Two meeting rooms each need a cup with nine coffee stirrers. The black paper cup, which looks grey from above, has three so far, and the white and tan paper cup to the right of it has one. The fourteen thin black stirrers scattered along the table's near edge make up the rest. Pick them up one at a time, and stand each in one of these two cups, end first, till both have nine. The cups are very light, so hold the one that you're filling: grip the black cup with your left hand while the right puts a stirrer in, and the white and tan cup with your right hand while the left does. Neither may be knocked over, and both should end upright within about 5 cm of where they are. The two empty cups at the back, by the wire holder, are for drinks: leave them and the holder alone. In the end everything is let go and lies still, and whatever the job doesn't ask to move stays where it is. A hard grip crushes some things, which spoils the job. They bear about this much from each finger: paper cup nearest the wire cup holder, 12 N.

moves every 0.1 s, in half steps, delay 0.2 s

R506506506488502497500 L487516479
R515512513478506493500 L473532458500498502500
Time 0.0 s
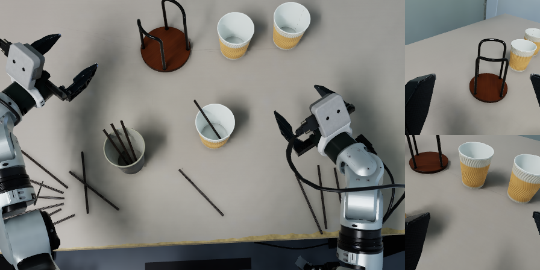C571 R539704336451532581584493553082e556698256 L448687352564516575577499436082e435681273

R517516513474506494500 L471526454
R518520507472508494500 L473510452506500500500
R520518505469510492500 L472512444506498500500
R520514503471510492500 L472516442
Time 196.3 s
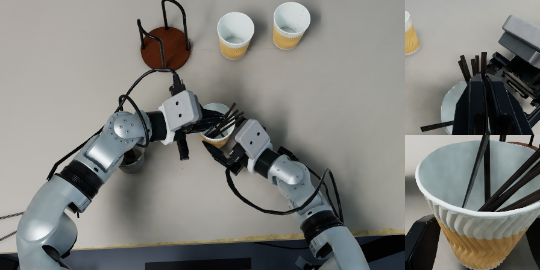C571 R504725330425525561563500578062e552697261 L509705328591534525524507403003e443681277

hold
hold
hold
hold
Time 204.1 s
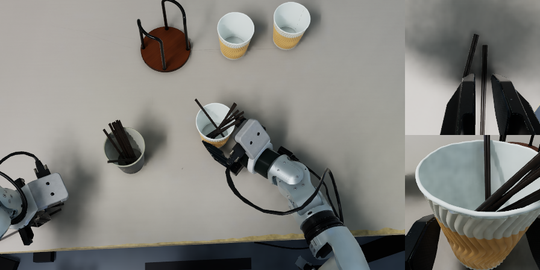C571 R504725330425525561563500578062e552697261 L427734291520598508547498412014e415663250

L502506496
L504506496
L504468496
L504432496
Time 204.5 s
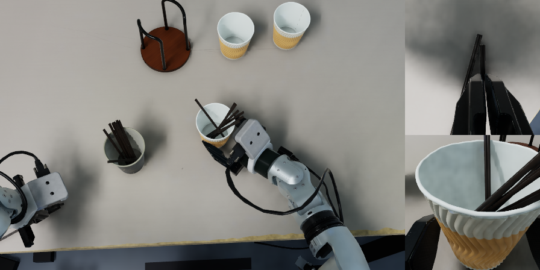C571 R504725330425525561563500578062e552697261 L427734291519598509547499412003e415662250

L504438498
L506468502
L506492500
L502492504
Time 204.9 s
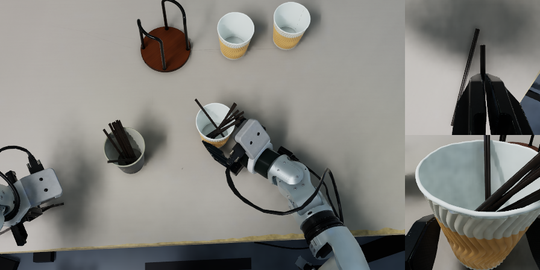C571 R504725330425525561563500578062e552697261 L426727291518598508546499411003e415658248

L502494504
L502494504
L502494504
L500496504
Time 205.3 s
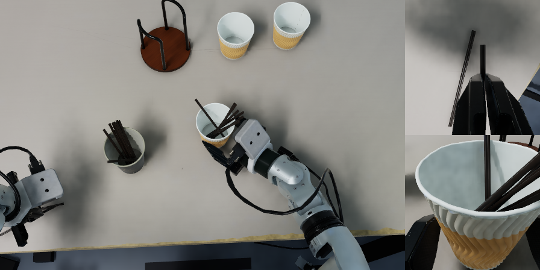C571 R504725330425525561563500578062e552697261 L427727290519598507546498411003e415658248

hold
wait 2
L520468531512500495498
L540438560521498489498
L555416577527498484498
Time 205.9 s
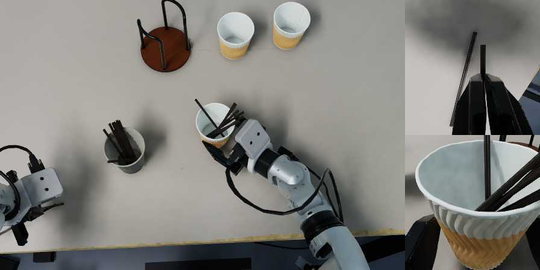C571 R504725330425525561563500578062e552697261 L427725292519598509547499411003e415658249

L561414574529498482498
L565412570529500480498
L566410568531500480498
L570408568533502478498
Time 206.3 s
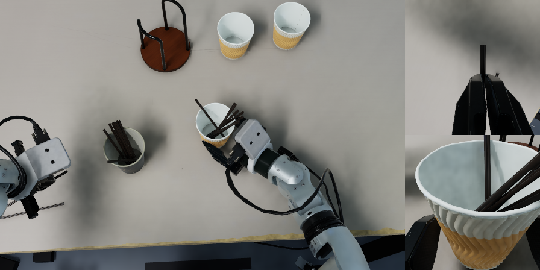C571 R504725330425525561563500578062e552697261 L436712304528593525548509413003e416656251

L572408568533500476498
L580410565532502474498
L586412563534502472498
L592418556534504470498
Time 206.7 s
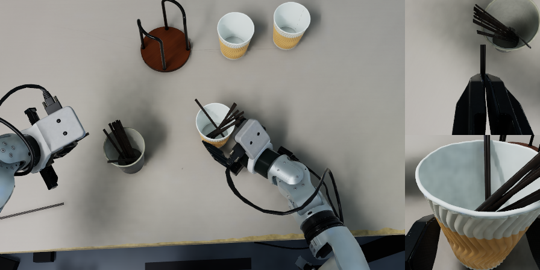C571 R504725330425525561563500578062e552697261 L449696316540582541548520415003e418656255

L598422554534504468498
L593436544528504468498
L584448537526504470498
L574458531522504473498
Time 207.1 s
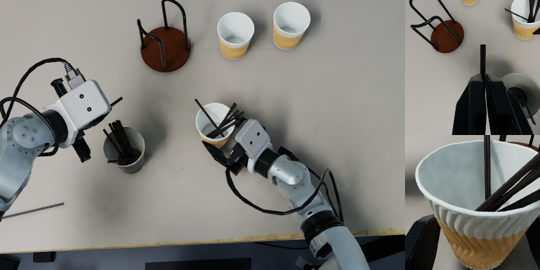C571 R504725330425525561563500578062e552697261 L465684326554565554550527418003e421657262

L576470527520504471498
L580476525518504469498
L575480519516502471498
L577484515514502469498e532548528
